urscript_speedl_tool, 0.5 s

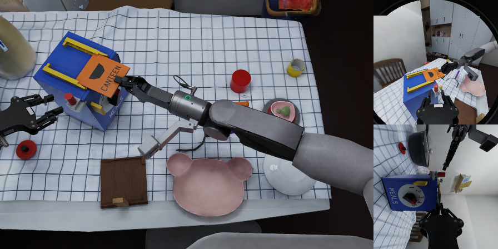R -158 632 362, -91 1 42, -1 -100 0, 5. L -295 603 286, 72 38 59, 63 -1 -77, 34. Camera 856, 0 93 37, 100 0 0

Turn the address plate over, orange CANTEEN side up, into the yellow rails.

speedl(in_tool([-0.001, 0.000, 0.023, 0.00, 0.00, 0.00]), a=5) # right
rq_move(254) # right
speedl(in_tool([0.000, 0.000, 0.000, 0.00, 0.00, 0.00]), a=5) # left
rq_move(125) # left
